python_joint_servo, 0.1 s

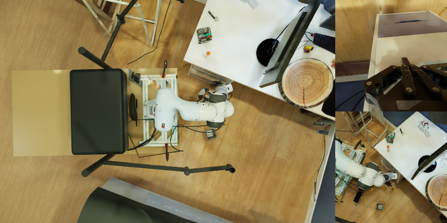R joints -5 93 10 -93 -54 199 -17, 442 218 -267, 12 42 -90, -90 42 8, 0. Camera 49 -12 1982, -2 0 -100, 100 -3 -2
arm.servo_j([-0.091, 1.626, 0.182, -1.625, -0.936, 3.466, -0.294])
arm.gripper.move(0.000)

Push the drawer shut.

arm.servo_j([-0.099, 1.677, 0.222, -1.545, -0.946, 3.426, -0.310])
